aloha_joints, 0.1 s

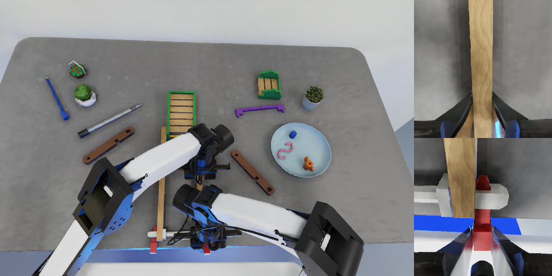R joints 57 102 62 -59 -12 52, 116 -64 19, -30 -3 -95, 7 -100 1, 16. L joints -48 136 116 -68 -1 -49, 318 -43 17, 0 -1 -100, 3 -100 1, 16. Camera 3 -1 842, 48 -7 -88, -1 -100 8
[-0.835, 2.373, 2.017, -1.182, -0.023, -0.854, 0.19, 0.991, 1.785, 1.075, -1.027, -0.206, 0.902, 0.19]

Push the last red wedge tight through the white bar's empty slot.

[-0.838, 2.375, 2.021, -1.190, -0.021, -0.858, 0.00, 0.971, 1.796, 1.099, -1.025, -0.180, 0.882, 0.00]
